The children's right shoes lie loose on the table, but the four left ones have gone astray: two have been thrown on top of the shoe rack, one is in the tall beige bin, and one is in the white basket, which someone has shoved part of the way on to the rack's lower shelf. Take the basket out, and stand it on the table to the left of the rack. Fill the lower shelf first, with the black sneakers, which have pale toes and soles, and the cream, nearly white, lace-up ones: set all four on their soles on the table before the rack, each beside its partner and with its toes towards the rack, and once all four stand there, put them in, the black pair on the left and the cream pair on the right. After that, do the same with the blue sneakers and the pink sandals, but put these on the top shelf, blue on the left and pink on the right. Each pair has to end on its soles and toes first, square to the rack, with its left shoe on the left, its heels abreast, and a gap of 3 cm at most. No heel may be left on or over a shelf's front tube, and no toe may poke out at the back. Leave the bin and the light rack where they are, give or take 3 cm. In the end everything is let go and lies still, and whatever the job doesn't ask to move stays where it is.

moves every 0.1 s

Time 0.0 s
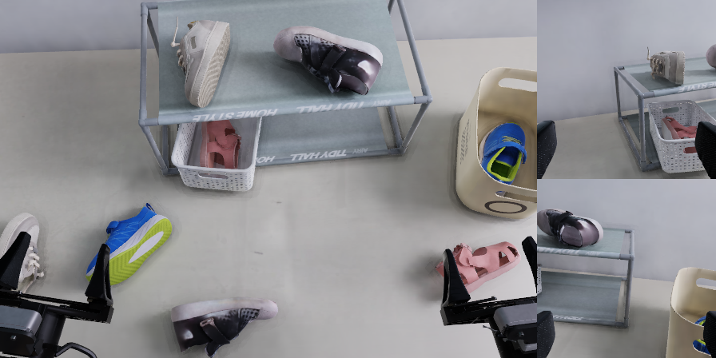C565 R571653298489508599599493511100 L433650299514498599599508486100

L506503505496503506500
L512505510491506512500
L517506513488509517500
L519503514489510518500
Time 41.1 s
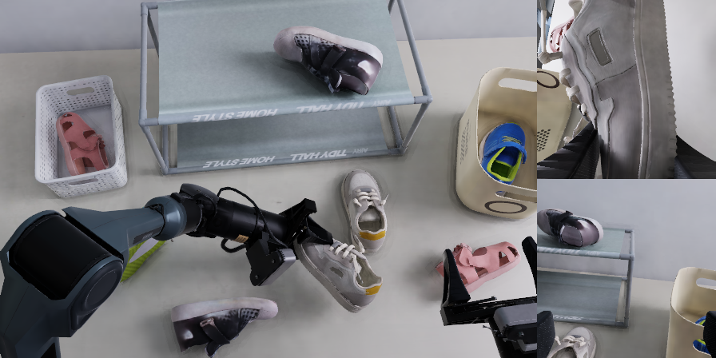C565 R571653298489508599599493511100 L522696311585552491448581472038

L503514507503504498490
L503511508502502498490
L503507508502501498490
L503504507
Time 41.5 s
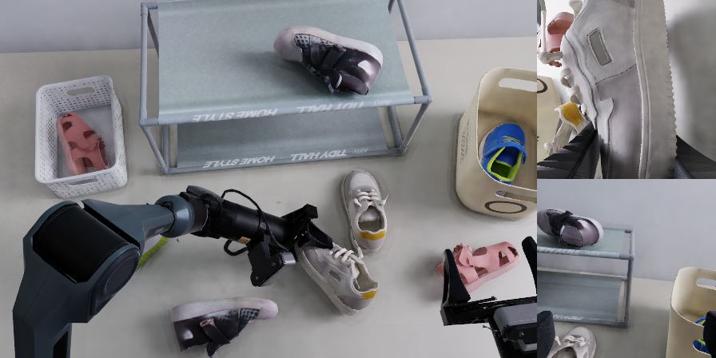C565 R571653298489508599599493511100 L522701312585552489447581475038

L503503507502501498490
L503503507
L503503506
L502504506501501498490
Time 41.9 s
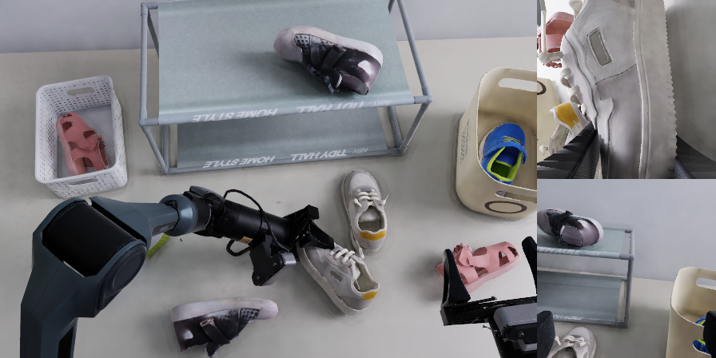C565 R571653298489508599599493511100 L523703312585551488448582477038

L501503506
L500502506
L499502505
L499501505
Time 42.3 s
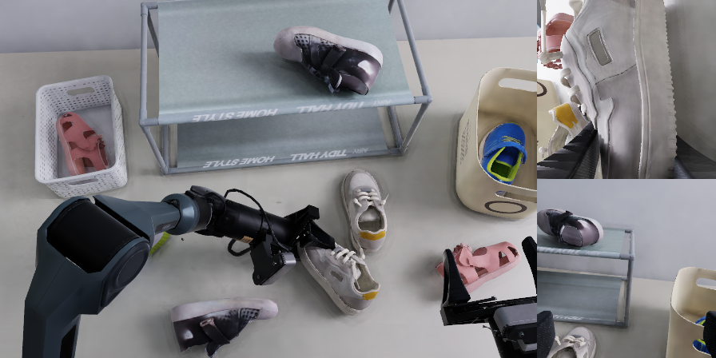C565 R571653298489508599599493511100 L524703312586550487448582477038

L499501505
L499501505
L499501505
L498501504
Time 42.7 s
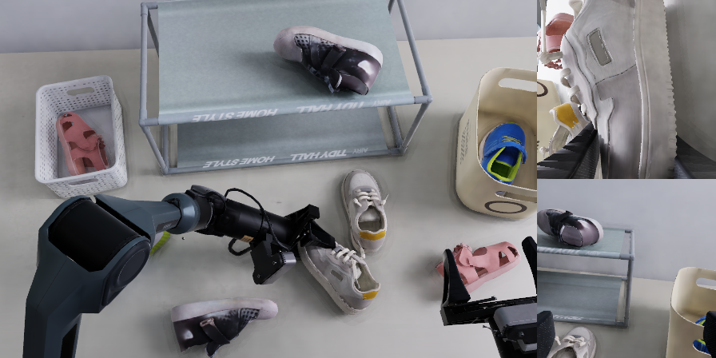C565 R571653298489508599599493511100 L524703313586550487449583477038

L498501503
L498501503
L498501502
L499501502
L499501502
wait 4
L500500500500500501523
L500500500500500501523
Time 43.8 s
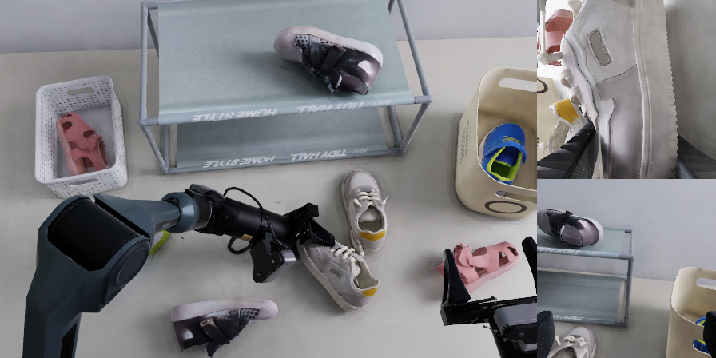C565 R571653298489508599599493511100 L523704314585551488448582477049

L500500500500500500519
L502498496
L502497494
L503497494
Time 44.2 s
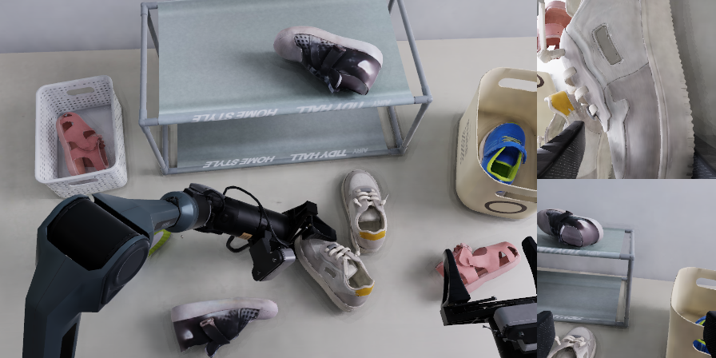C565 R571653298489508599599493511100 L523704315585551490448582477059

L502497495
R494504503494497498500 L488496489
R488507506487494496500 L474496483
R490505505489494496500 L477497486
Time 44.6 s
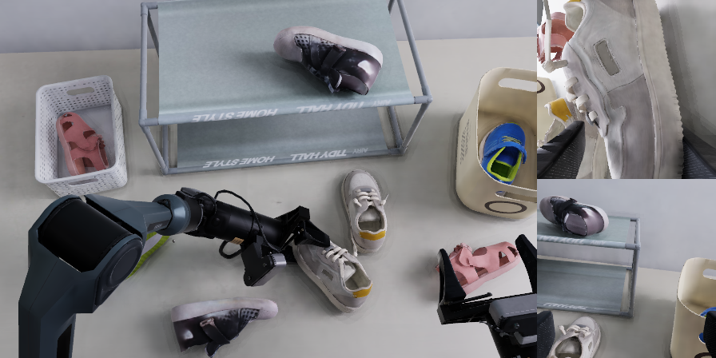C565 R570655299486516598599493515100 L519704312586550488448582477059

R490505504489494496500 L475489489500498501500
R489508504488494495500 L472480490500497501500
R489509504488494495500 L470477489500496501500
R486512504486493494500 L474476494498490502500
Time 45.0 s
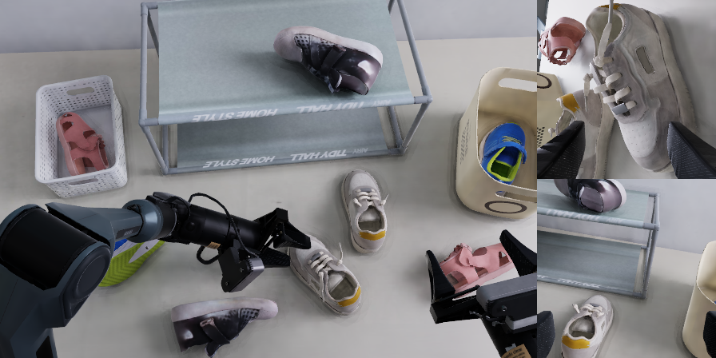C565 R566658301481530593597491523100 L510697309586550491449582476059

R484515503484492493500 L479476499497483504500
R482518502482491492500 L482479499495478505500
R481520502481490492500 L484483500494475506500
R480522501481490492500 L485489495493474506500
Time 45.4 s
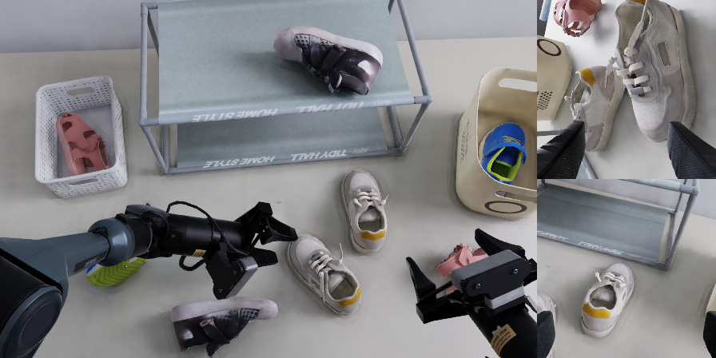C565 R560665301474550582593491535100 L505689309584554508452579462059

R480522500481491492500 L486492490493474505500
R479523498481491492500 L485494488493474505500
R479523497481491491500 L483494487492474505500
R479523497481491491500 L481494486491474505500
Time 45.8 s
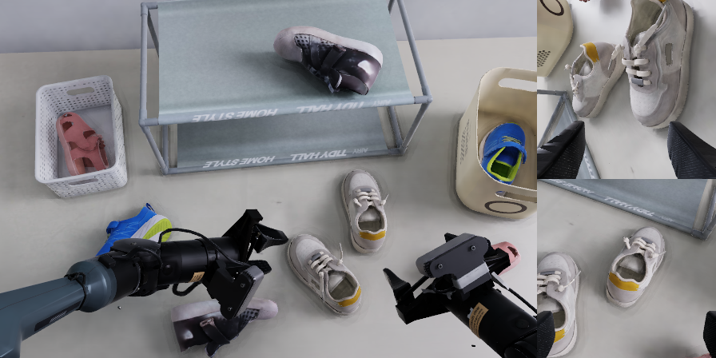C565 R553673301471570565588493547100 L501685306576559527461575446059

R478523496481492491500 L479495485491474505500
R475524494481492491500 L476496482490474505500
R474524493481492491500 L473497481489474505500
R474525492482493490500 L470499478487475505500
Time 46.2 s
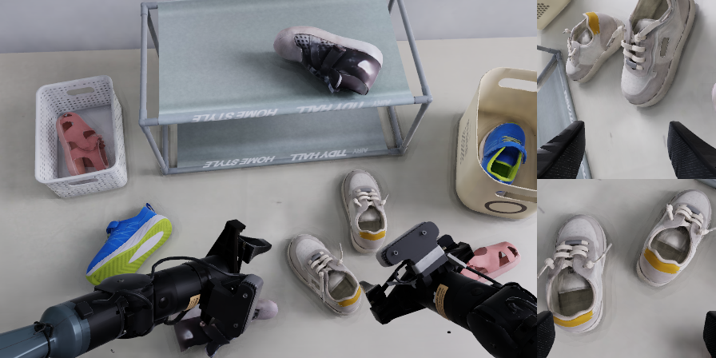C565 R545681299472585545582497557100 L495681300564565541474568431059

R473525491482493489500 L467501476486476506500
R471526489481494489500 L465505473484478506500
R471527488481493488500 L463509471483479507500
R480518491488496492500 L462512468481480507500
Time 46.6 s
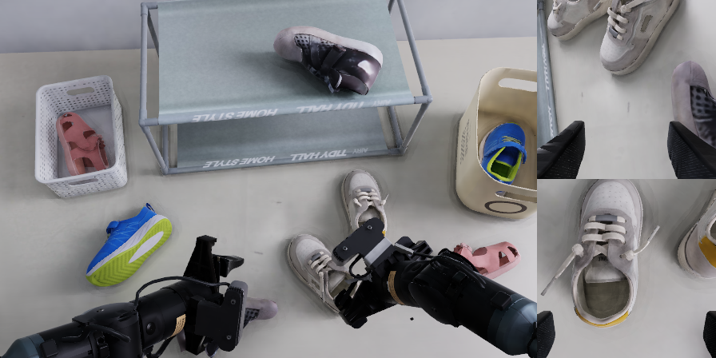C565 R535690296481595524576499565100 L485681293550575544489556418059

R490509494493498496500 L461514467481481508500
R497502497497500499500 L462515467481482508500
L465515470483485507500
L470513475486488506500
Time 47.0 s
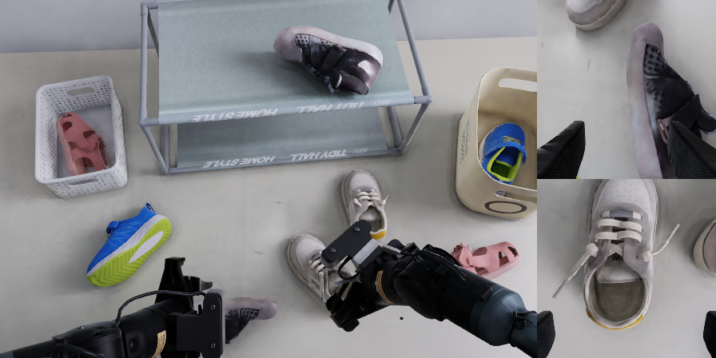C565 R534691295482596520576500565100 L475683284538585537502540408059

L476513479489490506500
L480512482491492505500
L482511486492493504500
L484510488494495504500
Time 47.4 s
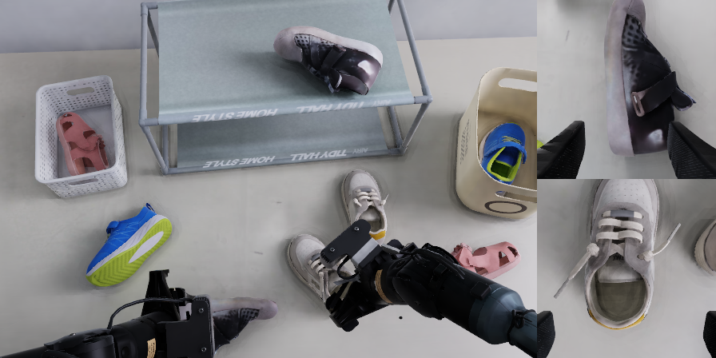C565 R534691295482596520576501565100 L470686279532589533509532406059

L486510489495496504500
L487509491495496504500
L487508491495496504500
L488508491495497503500
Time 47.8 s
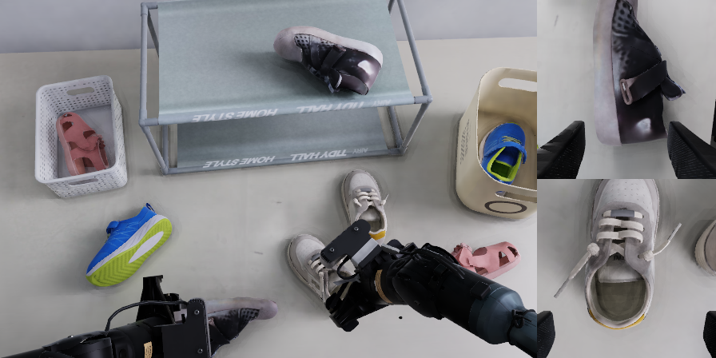C565 R534691295482596519576501565100 L467687277529591530512528405059

L488508492496497503500
L489506494497498503500
L491505495498499503500
L492504496499499503500
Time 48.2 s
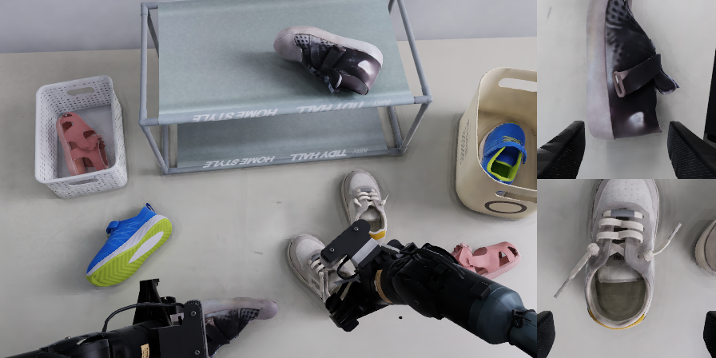C565 R534691295482596519576501565100 L466688276529592528513526404060

L493504497499499503500
L493504497499499503500
L493504497
L494503498
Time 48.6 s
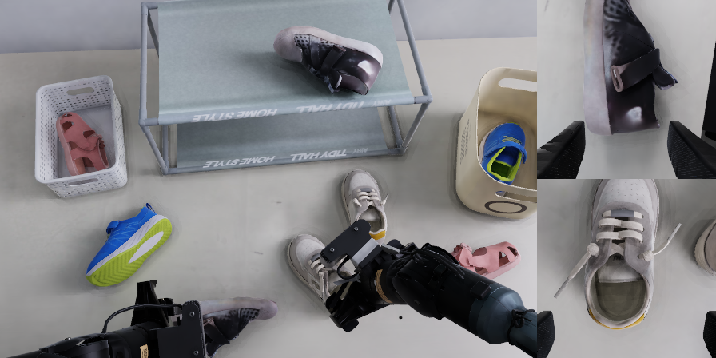C565 R534691295482596519576501565100 L465689276527592528514525404060

L496502499
hold
hold
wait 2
R494514499
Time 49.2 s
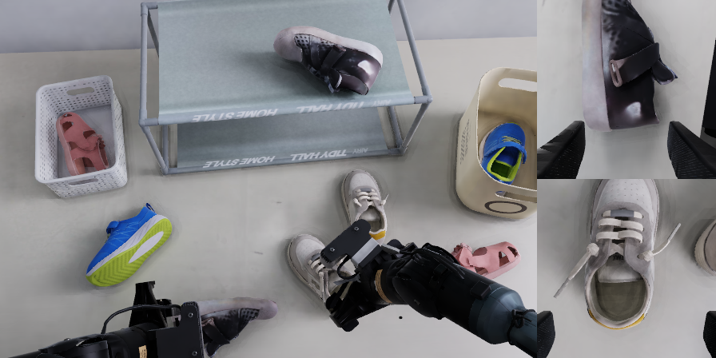C565 R534692295483597519576501565100 L464689275526593528514525404060

R488524499
R485528498
R490527499
R495524500
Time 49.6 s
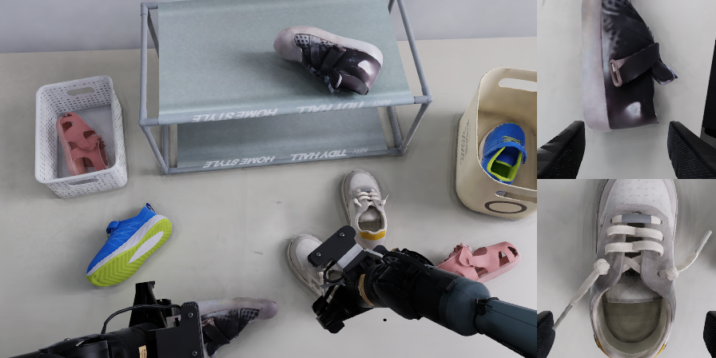C565 R530700295482597519577501564100 L464689275526593528514525404060

R498520501
R499517500
R499514500
R499512499
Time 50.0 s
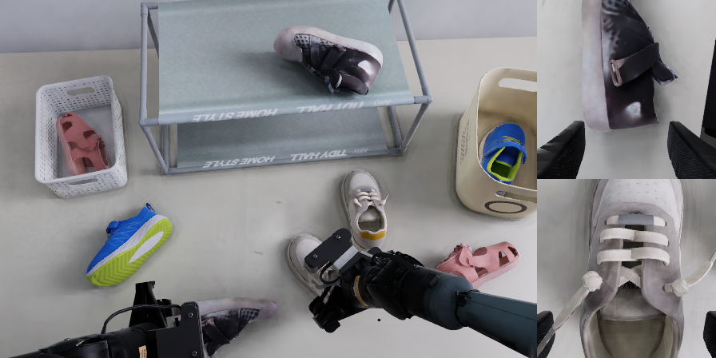C565 R529705296482597519577501564100 L464689275526593528514525404060

R500511499
R500511498
R500511498
R500508498
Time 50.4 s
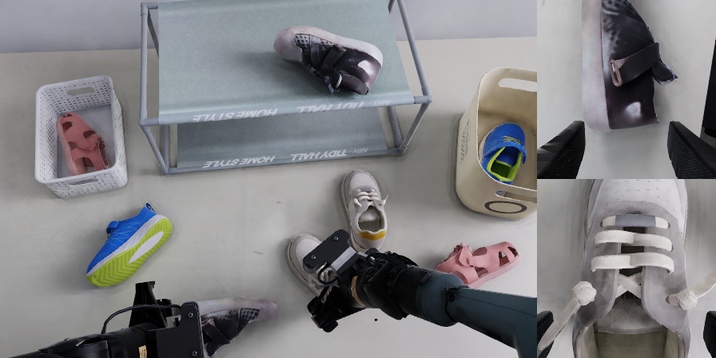C565 R529708297483597519577501564100 L464689275526593528514525404060

R501505497
R501503497
R501503496
R501503496
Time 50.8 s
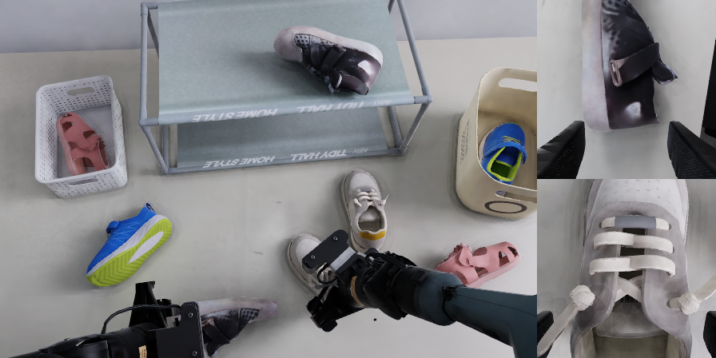C565 R529708297482596520577501564100 L464689275526593528514525404060

R501502496
R501502497
hold
hold
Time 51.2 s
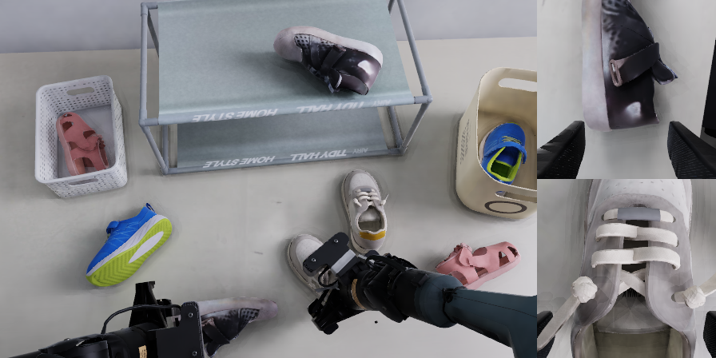C565 R529709296482596520576501565100 L464689275526593528514525404060

hold
hold
R501500500500499499460 L500500500500500500540
R501500500500499499460 L500500500500500500540
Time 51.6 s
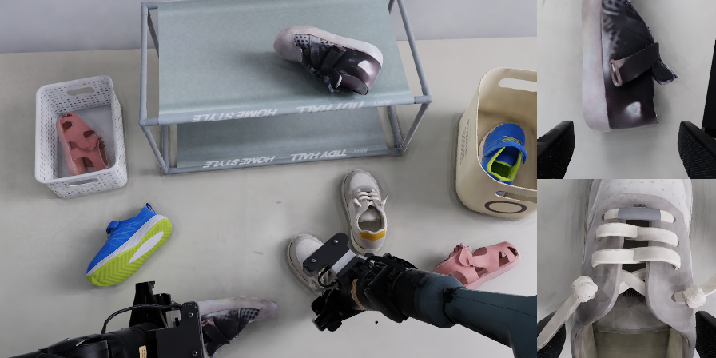C565 R529709296483596520576500565076 L464689275526593528514525404084

R500500500500500500460 L500500500500500500525
R500500500500500500460 L500500500500500500506
R500500500500500500460
R500500500500500500460
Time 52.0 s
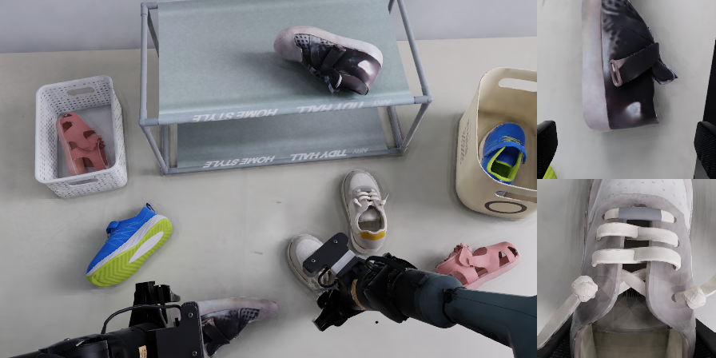C565 R529709296483596520576500565062 L464689275526593528514525404099

R500500500500500500460
R497485502500502500490
R494471505500504500490
R492463507500505501490
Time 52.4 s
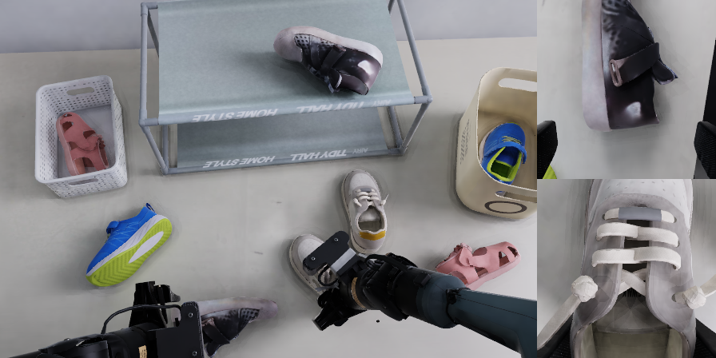C565 R529706296485597518578500563062 L464689275526593528514525404099

R481467517501512502490
R472475524501518503490
R470483531501523503490
R473491533500524502490
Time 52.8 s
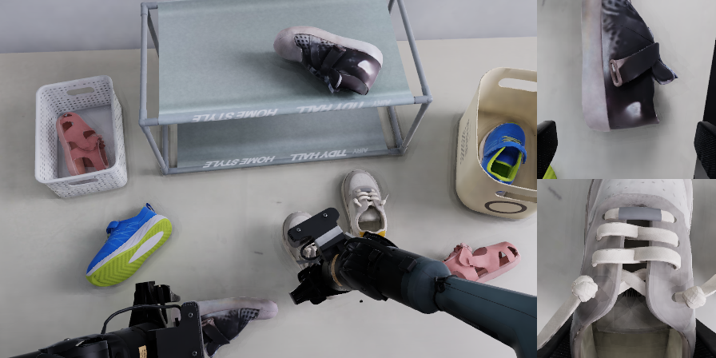C565 R522699303487597521588501547062 L464689275526593528514525404099

R479494534500525502490 L504507504499502499500
R483494536501525501490 L507514508498503498500
R491496537502524501490 L509524510499503498500
R498498535503522500490 L510529509
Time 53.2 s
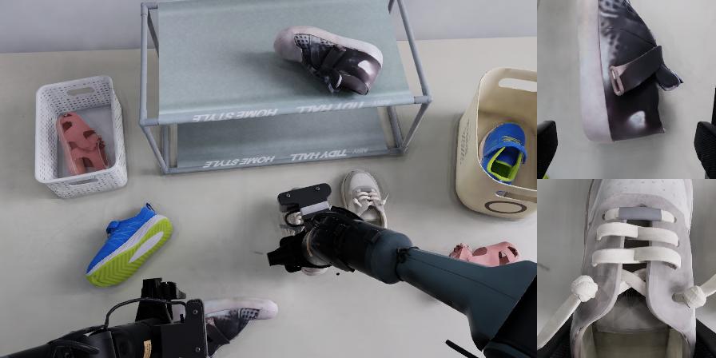C565 R517700313494597523598501522062 L466694277528593526510524403099

R502498529502517500490 L509526507
R503503521502512500490 L508520507
R503506516502508500490 L506515507
R503508512502505500490 L505512506
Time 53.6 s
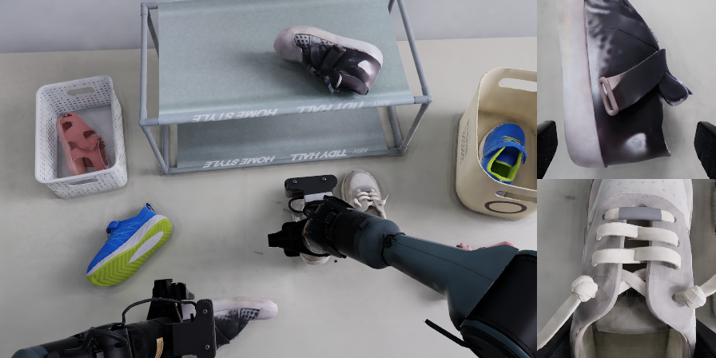C565 R519703318499597524600498508062 L468701279528593525509524403099

R500506512502504502490 L503511505
R499504512503503502490 L503510504
R499503511503502502490 L502509504
R500503510502502501490 L502508504
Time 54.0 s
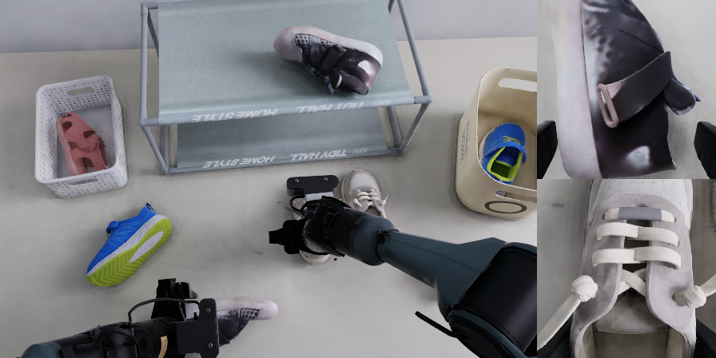C565 R519706320500597525600499505062 L468704280528593525509524403099

R501503509502502501490 L502507503
R501504509502502501490 L502507503
R500501508502502502490 L501505502
R499498507 L501504502
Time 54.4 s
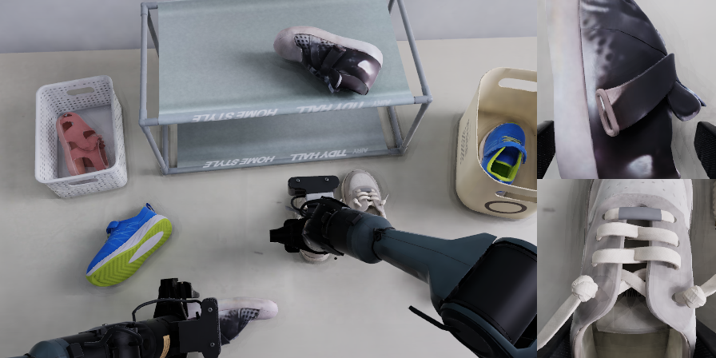C565 R520708321500597525600499503062 L469705280528593526509524403099

R500497505 L501503502
R500496505 L500502501
R500496505
R500496505
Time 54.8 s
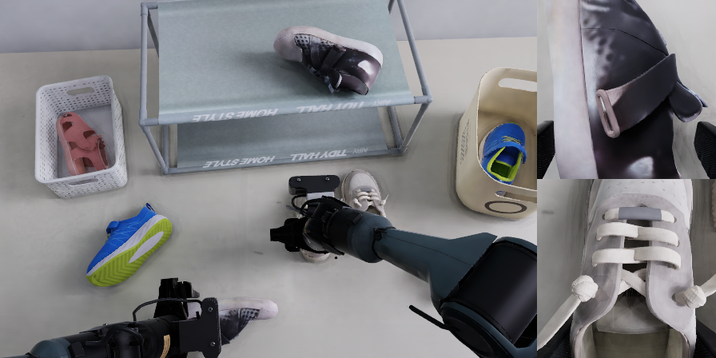C565 R520708321500597525600499503062 L469706280528593526510524403099

R499497504
R499497503
R499497502
R499497501
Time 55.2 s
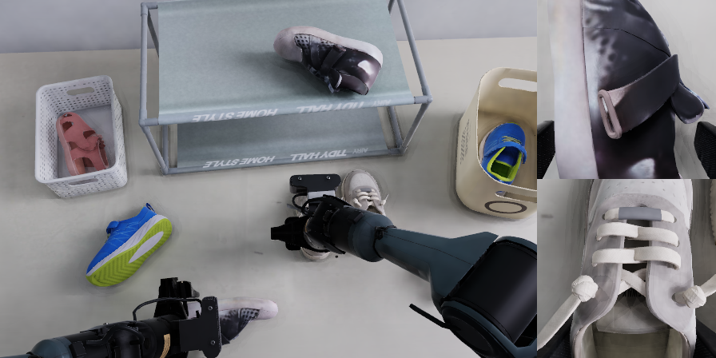C565 R520708322500597526600499503062 L469706280528593526511524403099

R499497501
R499498501
R499498501
R499498501
R499498501
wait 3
R499500500500500500523 L500500500500500500460
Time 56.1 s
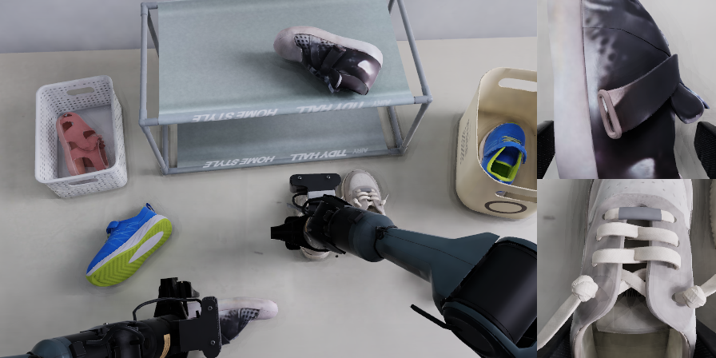C565 R520708322500597526600500503064 L469706280528593526511524403092

R499500500500500500523 L500500500500500500460
R500500500500500500519 L500500500500500500460
L500500500500500500460
R501502499 L499501500500500500460
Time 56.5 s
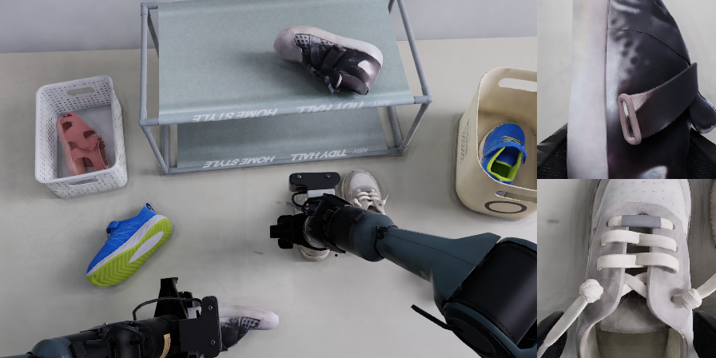C565 R520707322499596527600500503084 L469706280528592526511524403066

R501502499 L500500500500500500460
R501502499 L500500500500500500460
R501487496 L500484500
R502472493 L501468501499499499490
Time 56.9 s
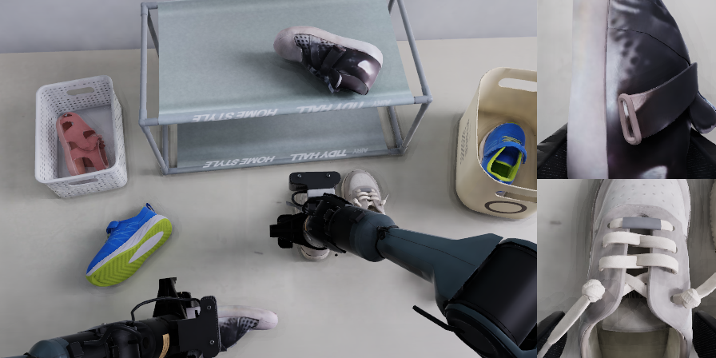C565 R520705322499596527600501503084 L468704280527593525511523403066

R503460494500498500500 L508468503499495495490
R504456495500496500500 L516474506499491490490
R504459496500495500500 L520481508500488488490
R508464506501492501500 L521485510500486487490
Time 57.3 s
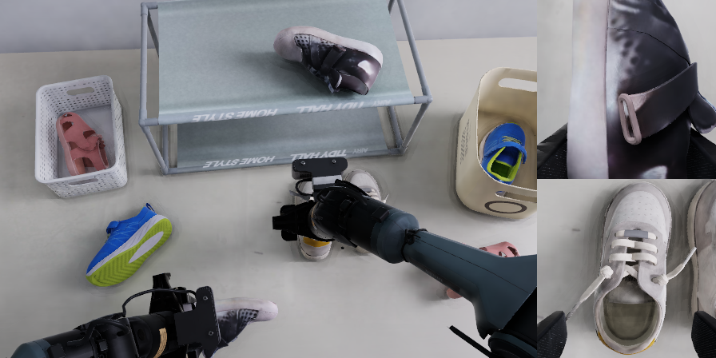C565 R521691322497596529600501507084 L469699281529592525522519404066

R513467516503488503500 L524487512500484485490
R512475516503489503500 L523488512501488487490
R512476518504487503500 L524489512500488486490
R511474521505485504500 L526490513499487485490
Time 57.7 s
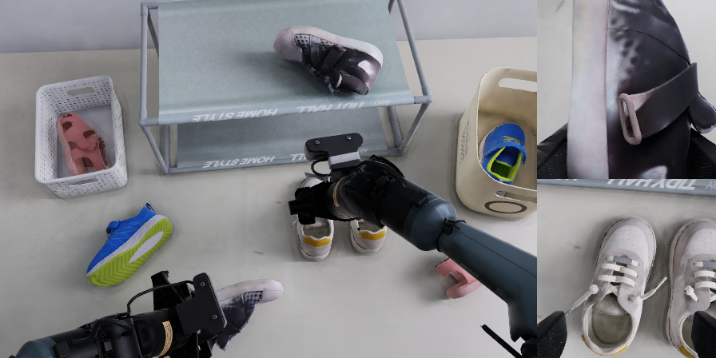C565 R526682328491594532598503520084 L473699283534590528540514409066

R508480517504488503500 L522490511500490487490
R508478518505487504500 L523490513500489486490
R509476521507486504500 L524489515499487484490
R512471525509483505500 L525488517497484482490
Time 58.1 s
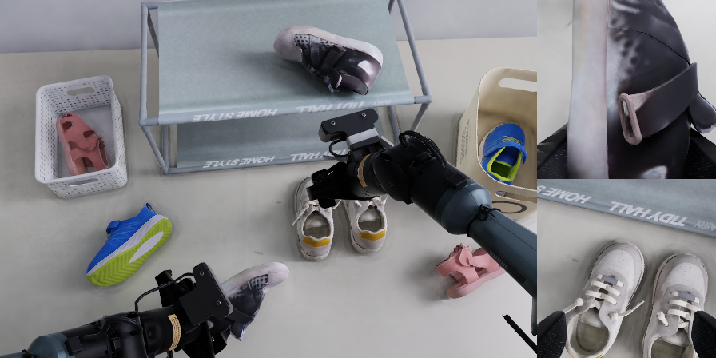C565 R530676334483592535594505534084 L478698285540586531554505416066

R512469526510483505500 L525487519497483481490
R511469525510483505500 L524487520496483481490
R511470524510483505500 L524486521496483480490
R512470523510482505500 L523485522495483480490
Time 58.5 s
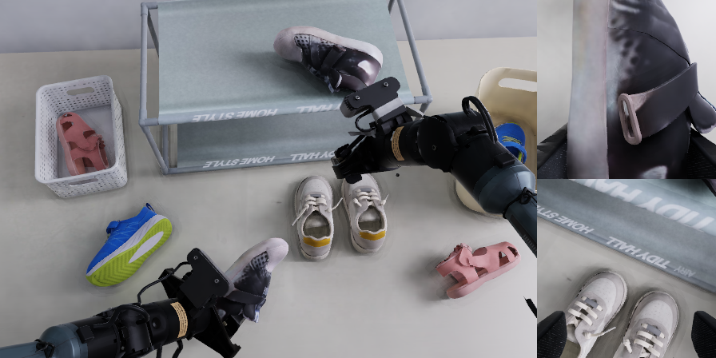C565 R536666343471587541586504551084 L483698290547582534569490429066

R512470522510482504500 L522485523494483480490
R511470523511481505500 L521485524493484480490
R510471523511480505500 L521485524492486480490
R508474525510479506500 L520486524492487480490
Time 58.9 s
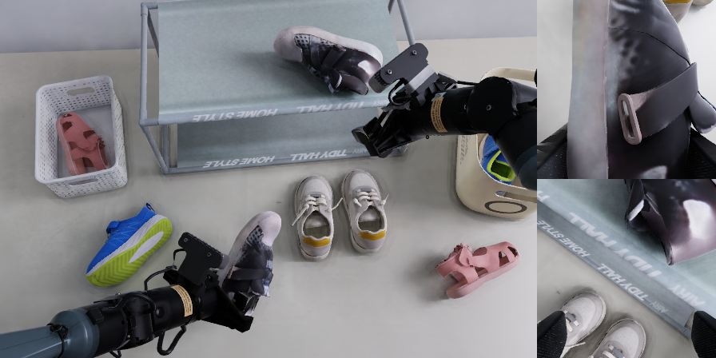C565 R541655352459579545573500568084 L487697296553577536579470447066

R506476526510479506500 L519487524491488481490
R502478527510478507500 L517487525491488481490
R498480527511478507500 L516487525490488481490
R493485527511478508500 L516487525490489482490
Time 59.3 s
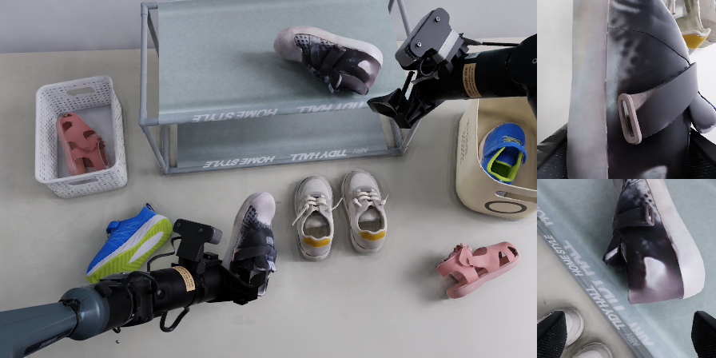C565 R544647362444570544556493582084 L490697302560573534580450467066

R490488527511478508500 L515487526490489482490
R490494517507484506500 L515486527489489482490
R493498507503491505500 L515486527489490482490
R494500500500496503500 L517489527489491482490
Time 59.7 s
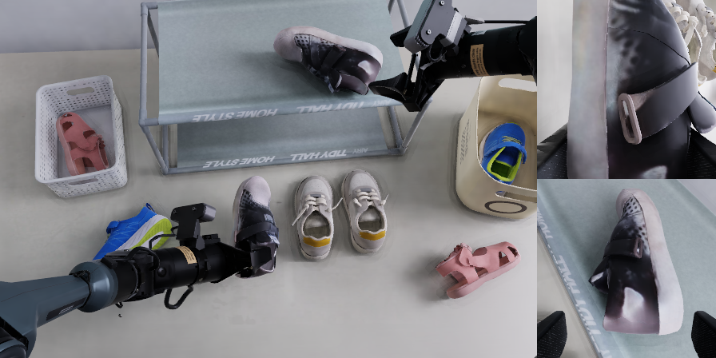C565 R543645368435564541544488589084 L493697310566568532574434488066

R496500499499498503500 L519491526489492483490
R496500500 L516491520493495487490
R496501500 L513495514497497491490
R497501500 L511499510501499494490
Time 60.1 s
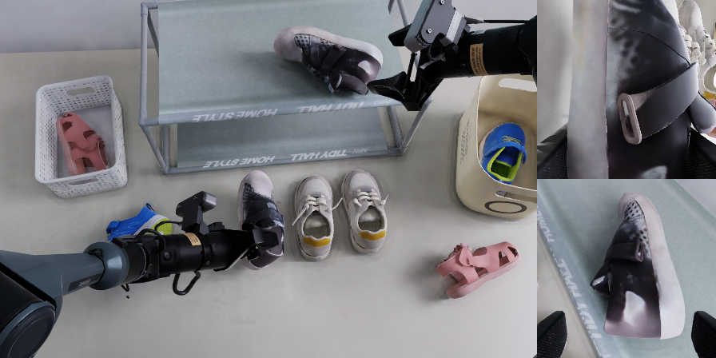C565 R542645368433563540543489589084 L496699314570565530567426503066

L510501509502500495490
L509499509503500495490
L509497509503501495490
L509496509504501495490
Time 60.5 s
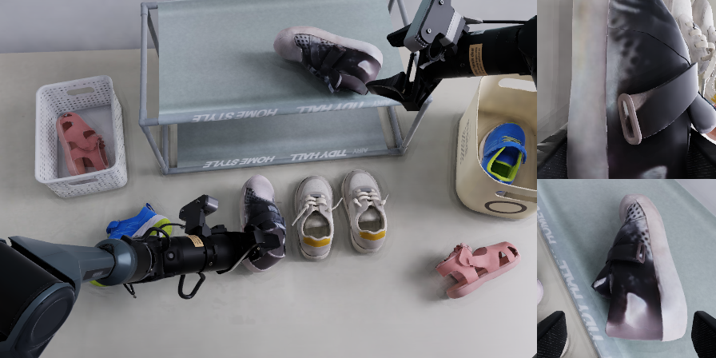C565 R541645368433562540543489590084 L497702314571564529566425505066

L509496510504500496490
L507498509503500496490
L506498508502500497490
L505497507
